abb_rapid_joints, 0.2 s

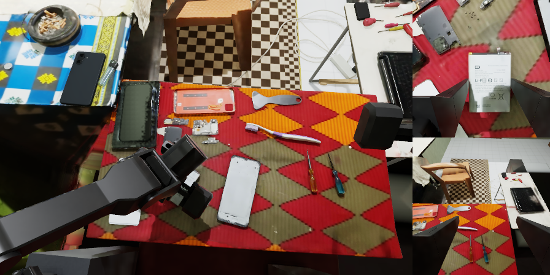R joints 1 70 73 -45 1 0, 350 -307 275, 74 -1 -67, 1 -100 2, 86. L joints -46 101 59 -34 -5 -16, 254 65 23, 23 -12 -96, -49 -87 0, 60. Camera 133 -14 677, 34 3 -94, 8 -100 0
T_ROB_R: MoveAbsJ [1.2,70.1,73.3,-45.3,1.0,-0.2], vmax, fine, tool0;
T_ROB_R: g_MoveTo 86.0;
T_ROB_L: MoveAbsJ [-46.0,101.0,59.2,-33.7,-4.7,-16.1], vmax, fine, tool0;
T_ROB_L: g_MoveTo 59.7;

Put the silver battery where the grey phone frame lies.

T_ROB_L: MoveAbsJ [-42.4,94.0,60.2,-40.9,-3.5,-12.3], vmax, fine, tool0;
T_ROB_L: g_MoveTo 50.3;
